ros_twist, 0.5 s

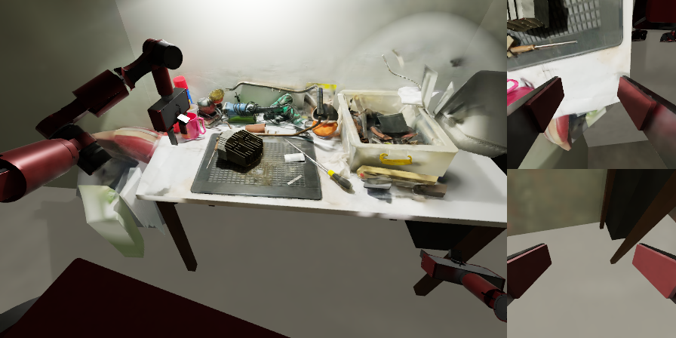R 632 -417 -87, 75 1 -66, 3 -100 1, 92. L 673 508 181, 1 0 -100, -100 -3 -1, 60. Base. Head 18 42. Camera 87 16 672, 69 25 -68, 32 -95 -3

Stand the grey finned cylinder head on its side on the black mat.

right_twist: {linear: {x: 0.000, y: 0.000, z: 0.000}, angular: {x: 0.00, y: 0.00, z: 0.00}}
right_gripper: {position: 0.092}
left_twist: {linear: {x: 0.000, y: 0.000, z: 0.000}, angular: {x: 0.00, y: 0.00, z: 0.00}}
left_gripper: {position: 0.059}
cmd_vel: {linear: {x: 0.050, y: -0.003}, angular: {z: -0.092}}
head: {pan: 0.00, tilt: 0.00}
